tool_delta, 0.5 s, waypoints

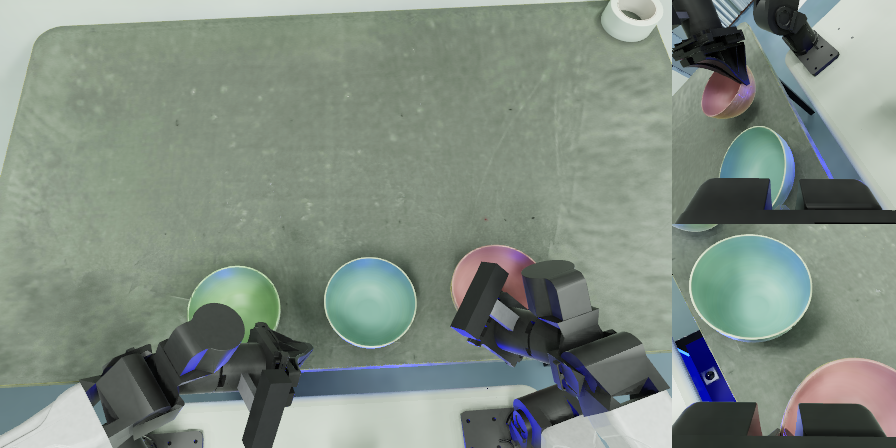R 207 764 159, -48 79 37, 49 -11 87, 2. L -52 722 127, 83 55 10, -29 58 -76, 0. Camera 862, -1 92 40, 100 1 0

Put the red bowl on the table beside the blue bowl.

R484498531501505496498 L500498500500500500500
